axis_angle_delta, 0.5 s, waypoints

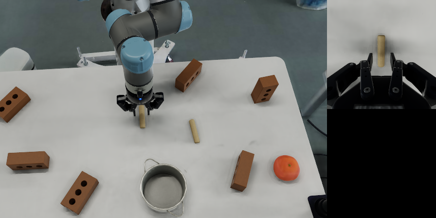R 420 245 37, 0 0 -100, 48 -88 0, 41. Camera 842 485 973, -43 -17 -88, -40 92 2

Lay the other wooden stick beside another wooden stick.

position: -1.5 15.6 0.5; rotation: -0.04 -0.06 1.00 5.9; gripper: 4.0
